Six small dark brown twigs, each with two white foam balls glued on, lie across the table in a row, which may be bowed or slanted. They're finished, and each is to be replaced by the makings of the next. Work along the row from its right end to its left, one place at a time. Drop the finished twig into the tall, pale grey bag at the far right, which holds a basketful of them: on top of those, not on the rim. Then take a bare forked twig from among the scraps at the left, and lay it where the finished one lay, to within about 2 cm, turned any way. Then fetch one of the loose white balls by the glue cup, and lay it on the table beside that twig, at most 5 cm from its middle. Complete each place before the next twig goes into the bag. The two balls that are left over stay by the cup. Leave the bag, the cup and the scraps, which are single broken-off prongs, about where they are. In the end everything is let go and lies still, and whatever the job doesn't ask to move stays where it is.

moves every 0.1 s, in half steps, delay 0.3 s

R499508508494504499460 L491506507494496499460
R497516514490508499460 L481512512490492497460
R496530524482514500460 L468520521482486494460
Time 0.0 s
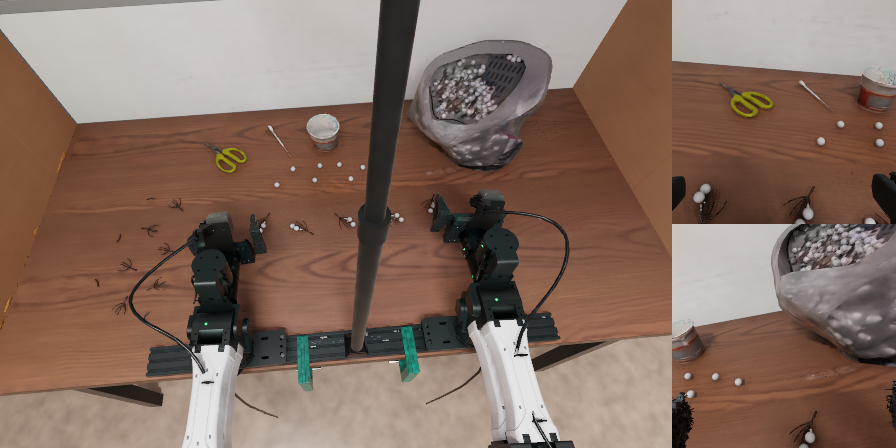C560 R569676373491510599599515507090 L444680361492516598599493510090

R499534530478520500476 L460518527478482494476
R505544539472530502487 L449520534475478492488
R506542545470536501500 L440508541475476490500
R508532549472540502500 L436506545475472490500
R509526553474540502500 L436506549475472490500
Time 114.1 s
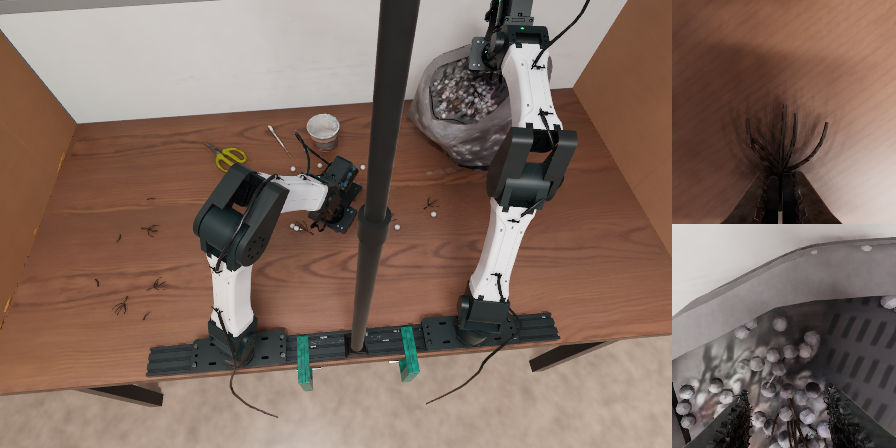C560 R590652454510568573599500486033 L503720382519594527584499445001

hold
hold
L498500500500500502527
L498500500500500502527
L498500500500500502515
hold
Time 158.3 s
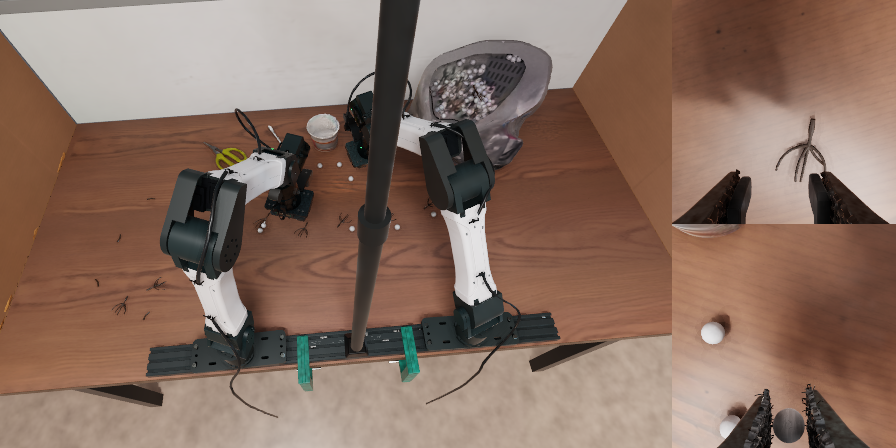C560 R518712428483591538591500541013 L474709380505599515598498478027

R502506498 L427506464497444506500
R502506498 L427508462497442506500
R500506498 L427510462495442508500
R502506498 L427510462495442508500
R502506498 L425510463495444506500
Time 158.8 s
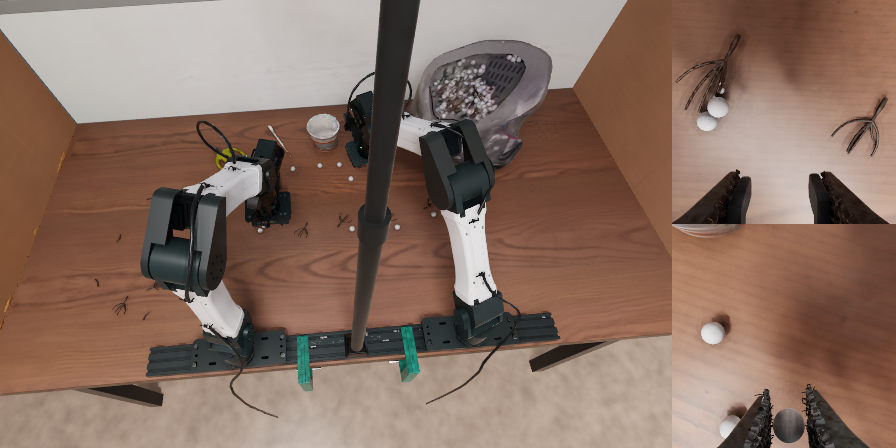C560 R518712428483591538591500541013 L462707374502599515599496511027

R500506498 L425510461495444506500
R495502488498496498500 L427508460495444506500
R490498479498494498500 L429510458495444508500
R479494462498488498500 L429510458495444508500
R474488450496486498500 L427510458494444505500
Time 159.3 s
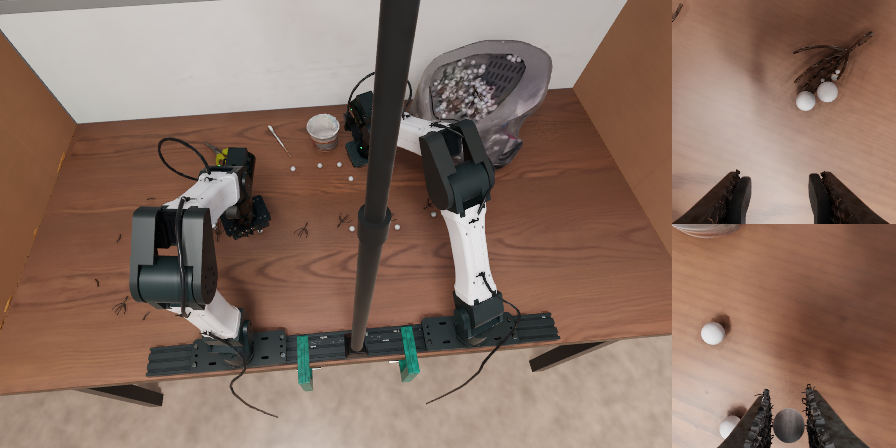C560 R518712428483591538591500541013 L449707368497599515589496546027

R465476439498482498500 L427510458494444505500
R459456436502478500500 L429510458494446505500
R456452430502476500500 L431510458494446505500
R456454428502476500500 L432512456494446505500
R456464426500476500500 L432512454492446505500
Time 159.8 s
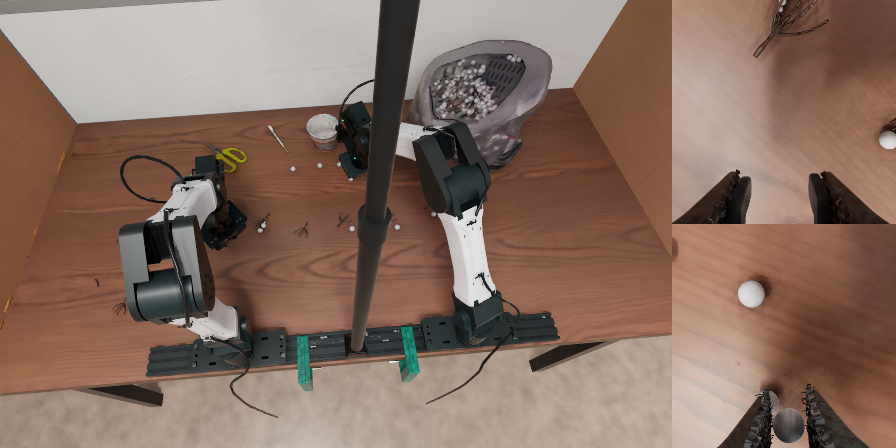C560 R513716420483593533588500547013 L435707362492599513567496574027

R458470424500476500500 L432510454492446505500
R458472424500476500500 L432510454492446505500
R458472424500476502500 L434510456492448505500
R458472424500476502500 L433510458492448503500
R458472424500476502500 L433510460492446503500
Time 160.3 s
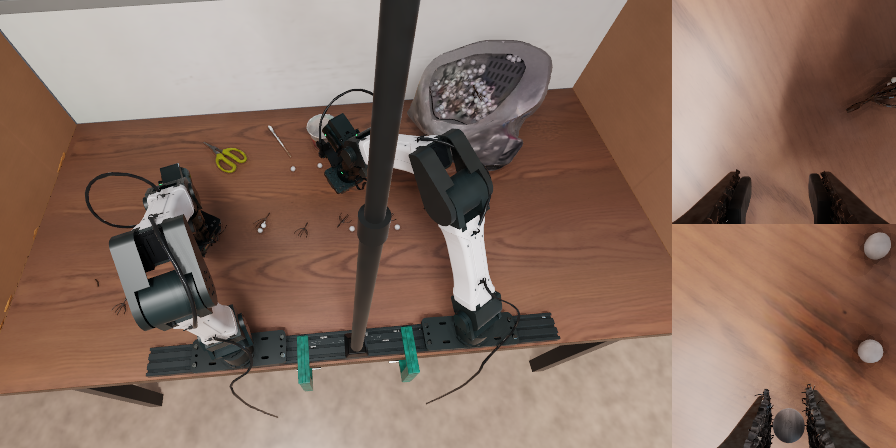C560 R503713405480594529580499560013 L421707356489599509537496593027

R456472424500476502500 L431512462492446503500
R457472422500474502500 L429512466492446503500
R459478422498476500500 L429514468492446503500
R460482424498476500500 L429514468492448503500
R476482450500484502500 L450512478492464503500
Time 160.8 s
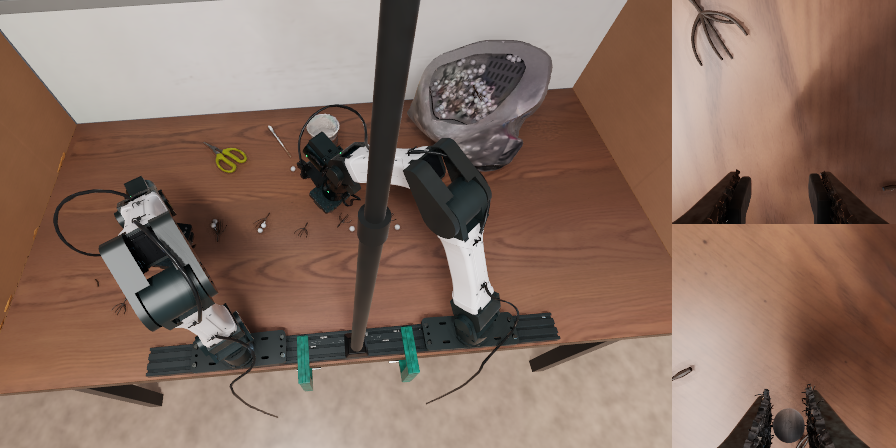C560 R493713391478594524570498571013 L409708348487599504503496600027

R484496458500488502500 L454512480492466503500
R489504467500492504500 L454512480494466503500
R485510467502492504500 L450516478492464501500
R490504473 L465514483492476501500
R496508480 L469512487492480503500
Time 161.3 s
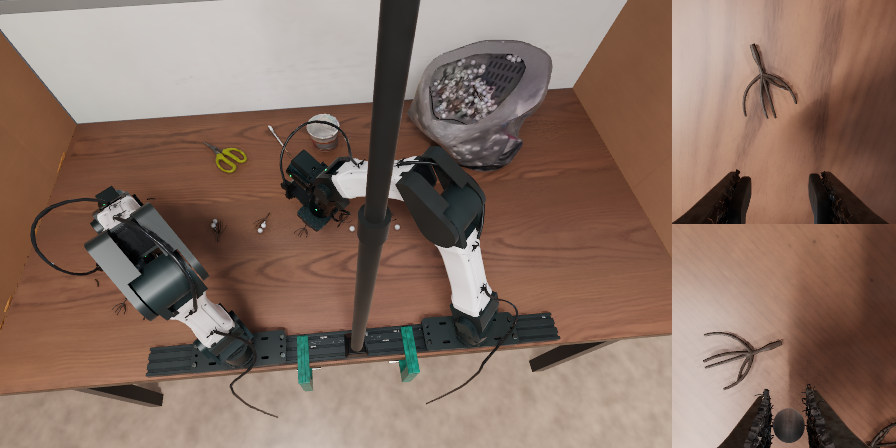C560 R487714380477595520561498579013 L399709343488599500476497597027

R499512488 L471512487492480503500
R503518488 L469512485492480503500
R505522486 L471514487492482503500
R505524486 L473512488494484503500
R505526486 L471512489494484503500
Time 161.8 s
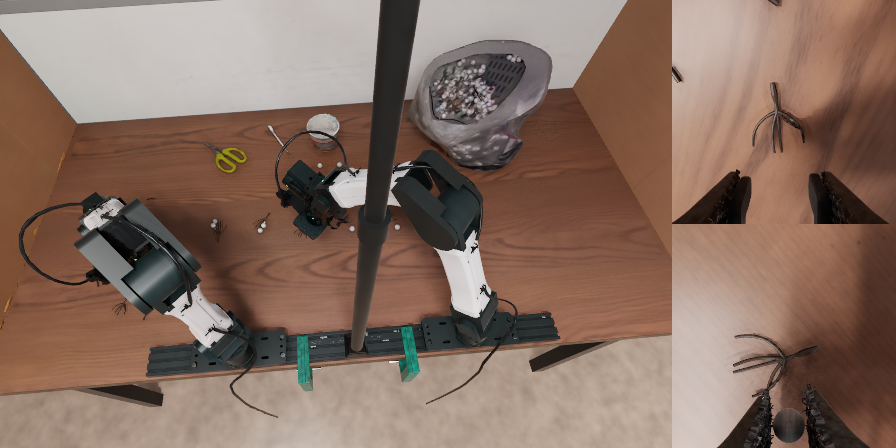C560 R484717376474594521559499581013 L394710341488599497462498592027

R505526486 L471512489494484503500
R507524487 L473512492492486503500
R507518489 L479512492492490501500
R507512489 L482510494492494501500
R507508491 L484510495492496501500
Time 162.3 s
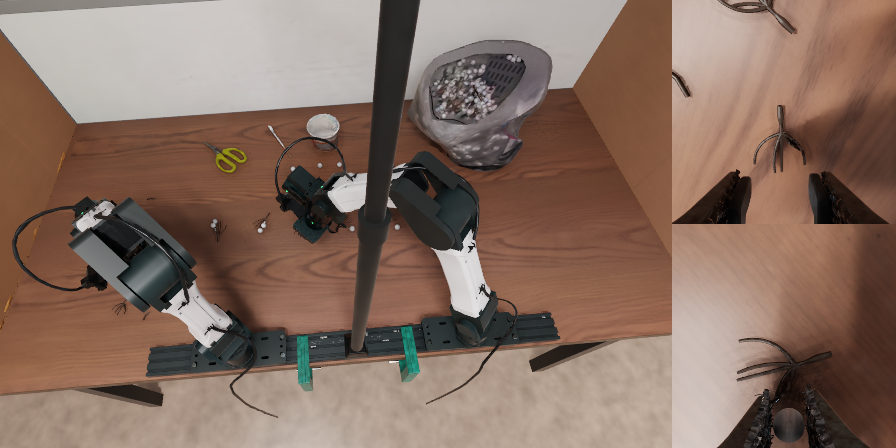C560 R483720375473594521558499581013 L391710339489599496454498589027

R507508491 L486510495492496501500
R507508493 L489512493492496501500
R507508493 L489512493492496501500
R505506492 L493508493494496501500
R503504494 L492504497
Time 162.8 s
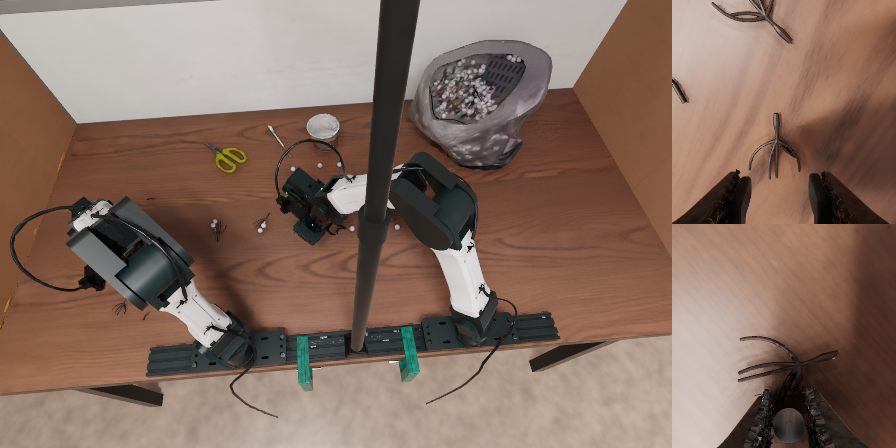C560 R483721375473594520558499581013 L389711339489599496452498588027

R502502498 L494500499
hold
hold
hold
hold
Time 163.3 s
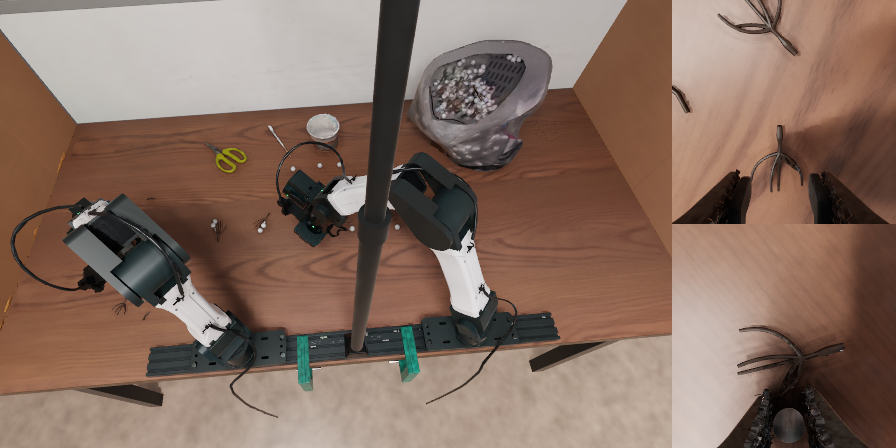C560 R484722374474595520559499581013 L388712338488599493450501587027

R502500500498500500515
R502500500498500500515
R500500500498500500509
hold
hold
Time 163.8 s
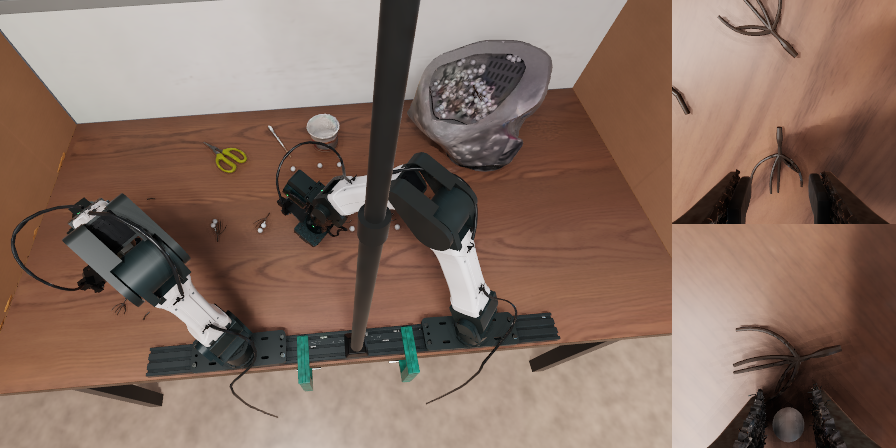C560 R484722374474595520559499581023 L388712338488599493450500587027

hold
R500496500
R498492500
R496482502
R492470505
R485454511
R472436518505500506500
R445428529507496509500
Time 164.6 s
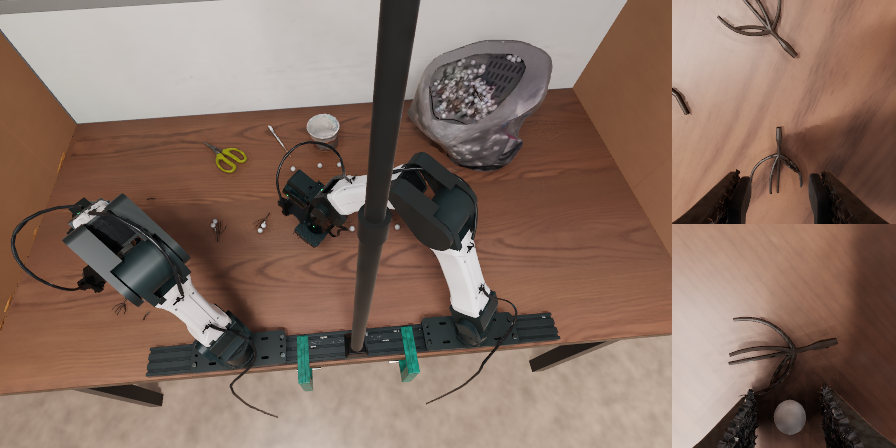C560 R485722373476595518559499581027 L388712338488599493450500587027

R429428534509490511500
R413448535509484511500
R412478524505478506500
R412496520504474504500
R412496520504472504500
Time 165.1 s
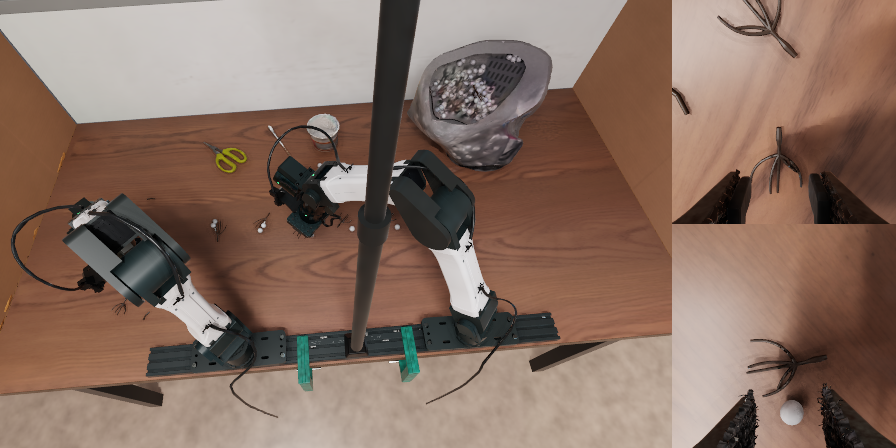C560 R479714376476596517558500581027 L388712338488599493450500587027

R435488514505478506500
R438484515505478506500
R441484513505480506500
R434486516505480506500
R453488508506484505500
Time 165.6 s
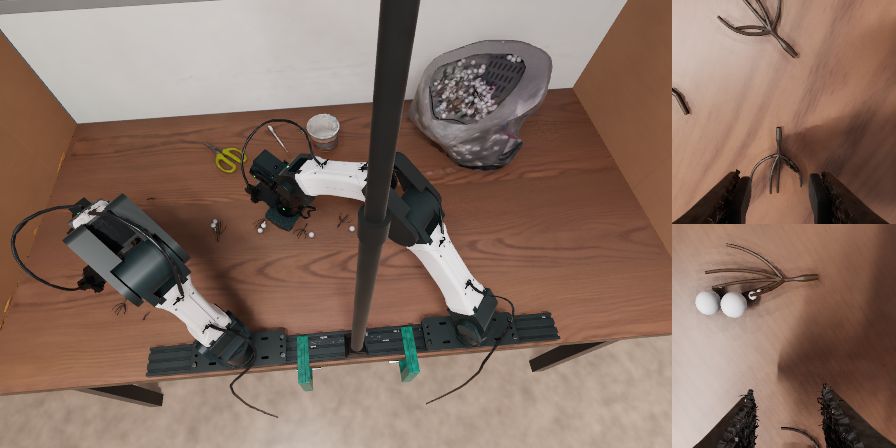C560 R466715380475596513548500588027 L388712338488599493450500587027

R457488506506486505500
R461484507506486505500
R459484508505488506500
R463486507505488506500
R465488505503488506500
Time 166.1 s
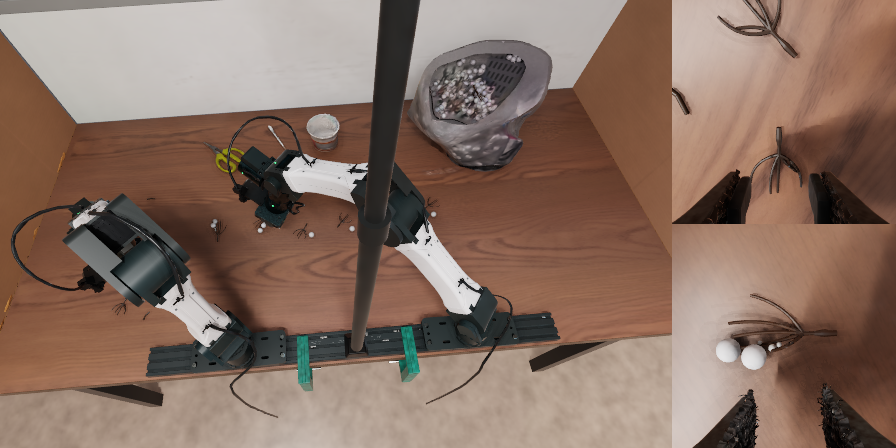C560 R459716382474596512541500591027 L388712338488599493450500587027

R465488505504488504500
R463488505504488504500
R468486503506490505500
R474484502505492506500
R480484500503494506500
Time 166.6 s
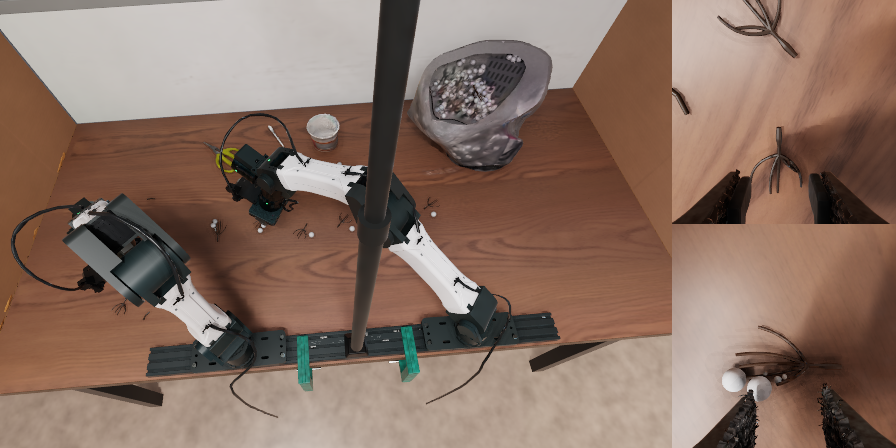C560 R455716383473596510537501593027 L388712338488599493450500587027

R482484500504494504500
R482484502506494505500
R484484503506494505500
R488488501504496504500
R490492501
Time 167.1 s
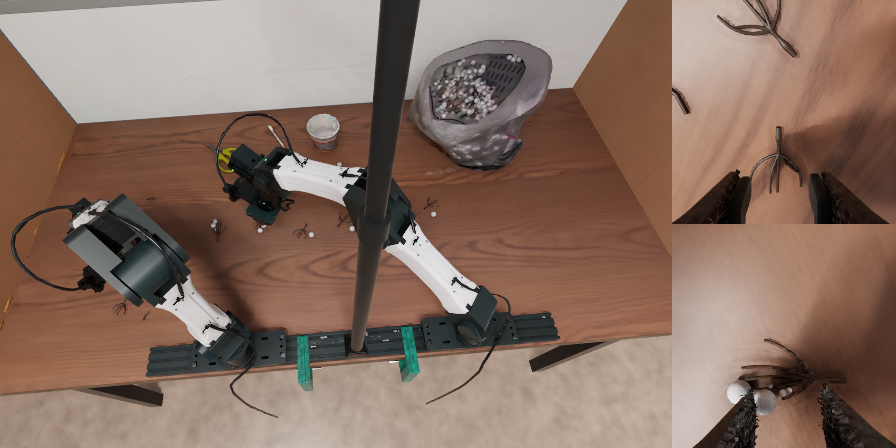C560 R453716383472596510536501593027 L388712339488599493450500587027

R494492503
R496494502
R498498502
hold
hold
